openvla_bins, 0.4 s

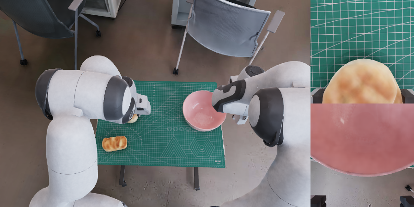R 351 19 1128, 0 47 88, -5 -88 47, 77. L -123 50 1203, -1 46 89, 100 5 -2, 71. Camera 1120, 0 -46 -89

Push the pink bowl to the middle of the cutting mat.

103 136 144 128 128 128 255 128 127 126 128 128 128 193
